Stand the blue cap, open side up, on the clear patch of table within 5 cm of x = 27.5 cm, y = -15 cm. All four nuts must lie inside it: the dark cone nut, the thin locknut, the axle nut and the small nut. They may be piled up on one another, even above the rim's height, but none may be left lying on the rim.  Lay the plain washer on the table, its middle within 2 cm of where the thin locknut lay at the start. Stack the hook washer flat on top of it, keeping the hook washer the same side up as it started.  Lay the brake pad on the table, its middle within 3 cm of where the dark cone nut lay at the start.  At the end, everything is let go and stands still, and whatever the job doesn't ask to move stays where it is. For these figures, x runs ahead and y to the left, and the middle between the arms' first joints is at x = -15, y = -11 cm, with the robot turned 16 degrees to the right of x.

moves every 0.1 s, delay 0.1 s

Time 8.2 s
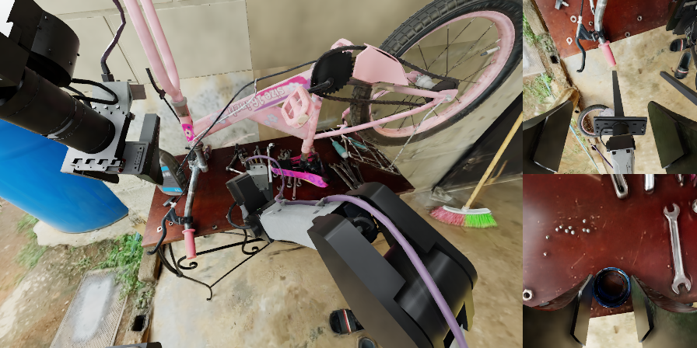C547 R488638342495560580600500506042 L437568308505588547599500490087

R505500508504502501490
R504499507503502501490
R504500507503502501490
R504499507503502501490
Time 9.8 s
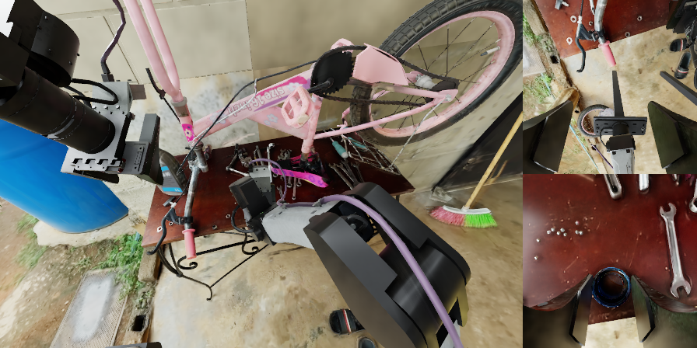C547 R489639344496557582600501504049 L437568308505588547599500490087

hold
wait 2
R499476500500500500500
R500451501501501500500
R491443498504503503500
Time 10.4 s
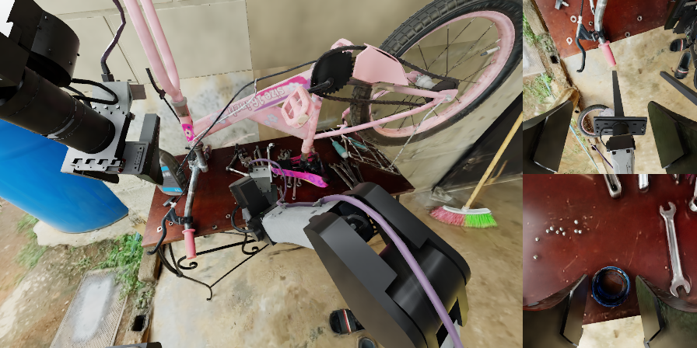C547 R489639343497559581600500504054 L437568308505588547599500490087

R481437495509504506500
R468459483509505505500
R454486470506504501500
R442498460501502499500
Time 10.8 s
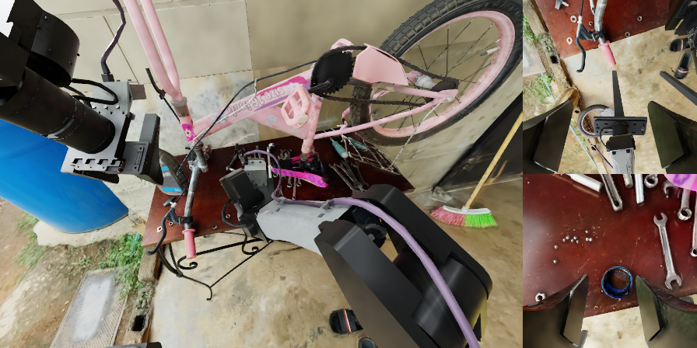C547 R485630341499555583600501501054 L437568308505588547599500490087

R437502459497502498500
R442503465495502499500
R449502469493502499500
R460502477494502500500
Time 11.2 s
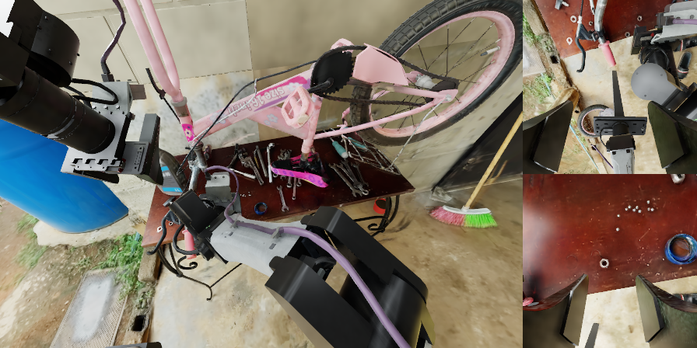C547 R462630330496556583600501504054 L437568308505588547599500490087

R466502484495501500500
R484514492497501498500
R497524497499500497500
R504522498500500496500
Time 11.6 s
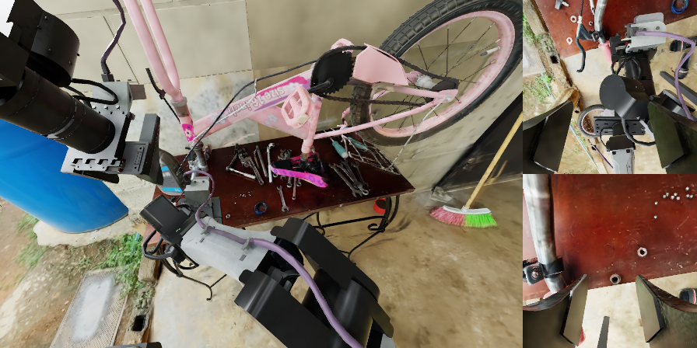C547 R452632326495558581600503504054 L437568308505588547599500490087

R503513498
R500505499
hold
hold
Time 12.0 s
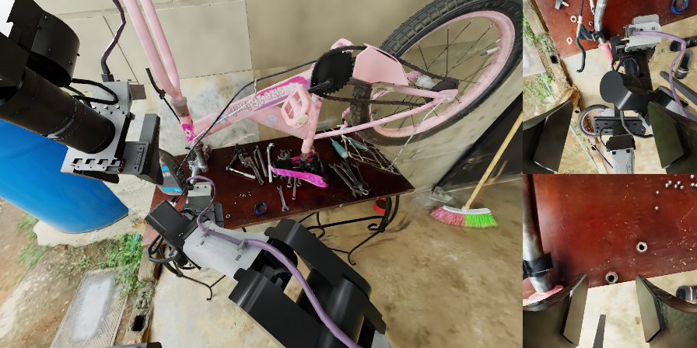C547 R453636326496559580600501504054 L437568308505588547599500490087

hold
hold
hold
hold
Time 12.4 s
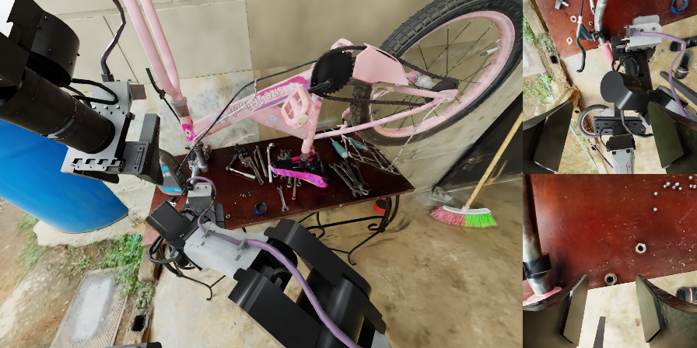C547 R453636326497558581600501503054 L437568308505588547599500490087

R499500498
R498500498
R498503498499500500477
R498505499499500500477
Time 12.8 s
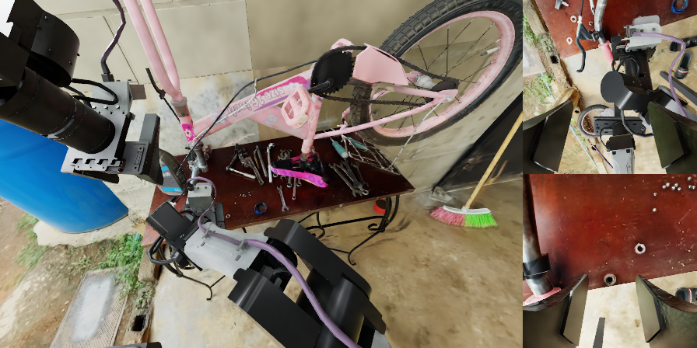C547 R453636326497558581600501503050 L437568308505588547599500490087

R499506500499500500486
R499508500
R498509501
R498507501
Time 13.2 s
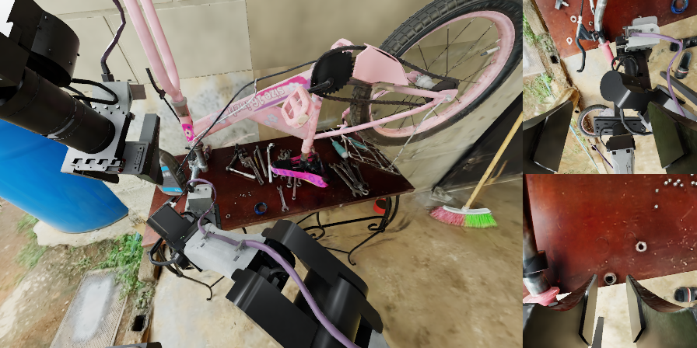C547 R453638326497559581600500503032 L437568308505588547599500490087

R499508500
R499508500
R499508500499500500500
R499510500
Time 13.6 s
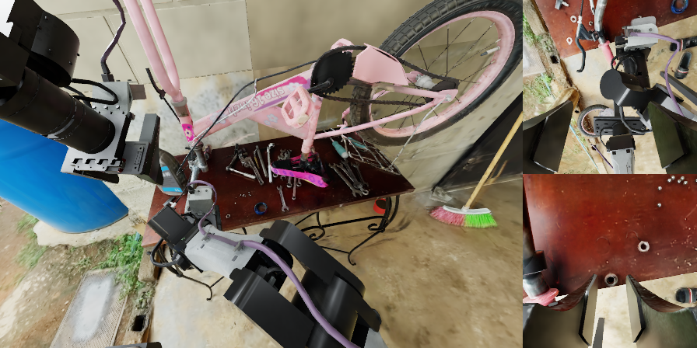C547 R453639326497558581600500503032 L437568308505588547599500490087

R500512499
R500514499
R501514498497499498500
R500500500500500500500
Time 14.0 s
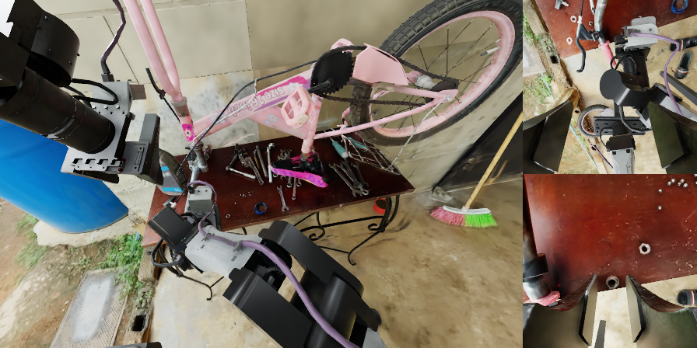C547 R452639327497557582600501503032 L437568308505588547599500490087

hold
hold
hold
R500501500500500500478
R500501500500500500478
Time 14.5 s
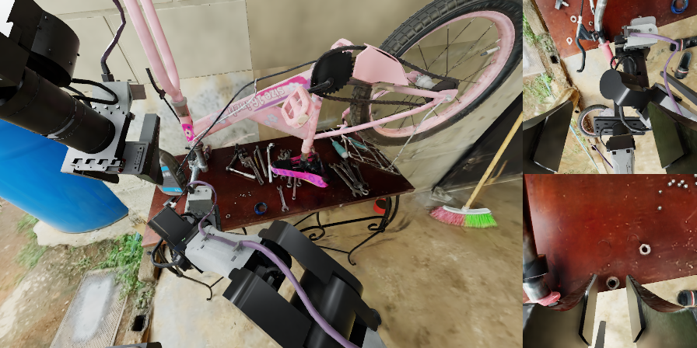C547 R452639327497557582600501503028 L437568308505588547599500490087

R500501500500500500486
hold
hold
hold
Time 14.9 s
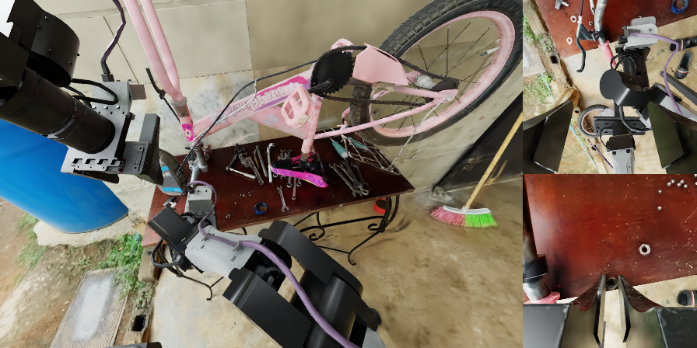C547 R452639327497557582600501503014 L437568308505588547599500490087

R500500500500500500505
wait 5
R499473501501500501500
R498446502502500502500
R499444507505499504500
R499444513509497507500
R511450519508494508500
R523460525505490507500
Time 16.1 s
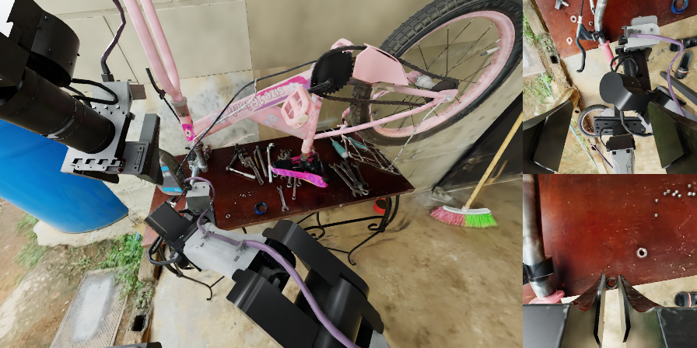C547 R453635327496555583600500505014 L437568308505588547599500490087

R543462531501491506500
R557456537498493506500
R558450537501496507500
R551447534504498509500
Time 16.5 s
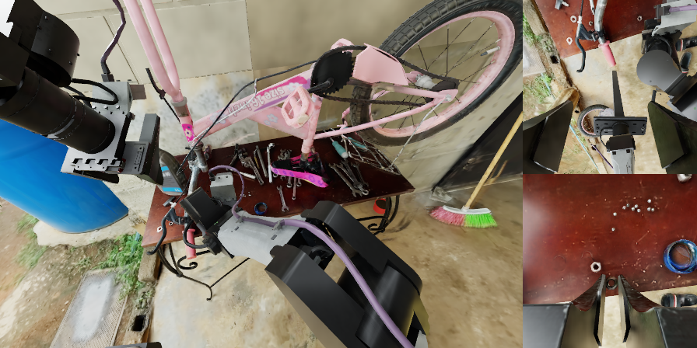C547 R470634335495559580600498508014 L437568308505588547599500490087

R538454526505498509500
R530461522506499508500
R515487515504498506500
R507509511502498504500
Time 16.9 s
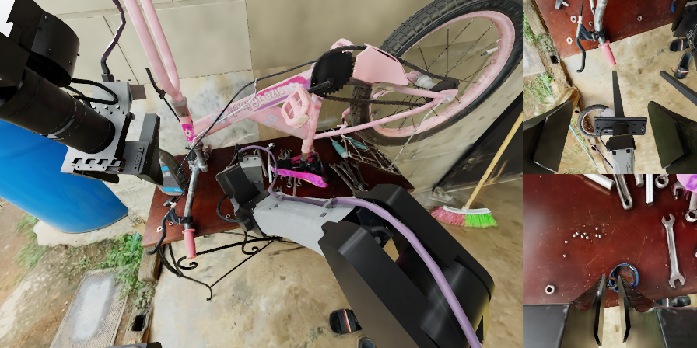C547 R485629342496559581600500505014 L437568308505588547599500490087

R504513508501499503500
R505516507501501501500
R505511506
R504502507
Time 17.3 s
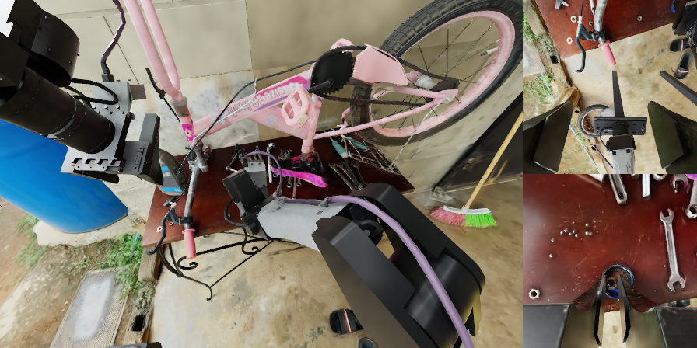C547 R487635343497560580600499505014 L437568308505588547599500490087

R503493509503501502500
R502490509503501503500
R503491509503501503500
R503492508502501502500
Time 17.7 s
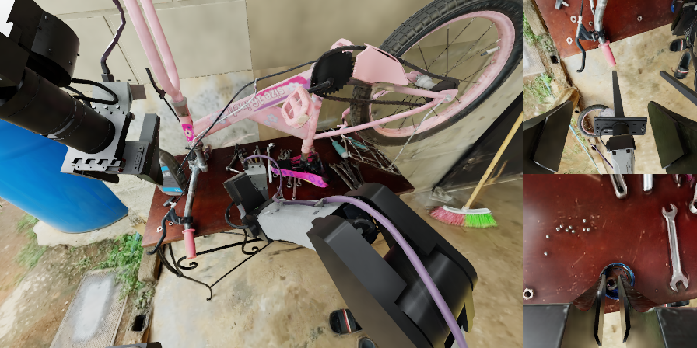C547 R487636342497560580600499505014 L437568308505588547599500490087

R503492507502501502500
R501493505
R499493504
R497494502
